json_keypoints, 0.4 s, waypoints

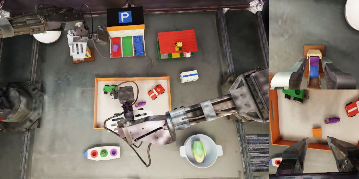R -62 11 74, 27 6 -96, 14 -99 -2, 48. L 218 227 52, -3 27 -96, 99 13 0, 32. Camera -108 -17 725, 22 1 -98, -4 -100 -2
{"right": {"points": [-94.7, 3.0, 189.2, -66.8, 44.1, 74.8, -57.1, -23.0, 73.2]}, "left": {"points": [222.0, 195.4, 167.3, 244.2, 230.5, 51.8, 192.4, 224.0, 51.6]}}

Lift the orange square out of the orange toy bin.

{"right": {"points": [-102.2, 4.0, 181.9, -75.9, 42.5, 66.2, -66.7, -25.1, 65.9]}, "left": {"points": [221.6, 195.5, 166.9, 244.7, 230.5, 51.3, 191.8, 224.3, 51.1]}}
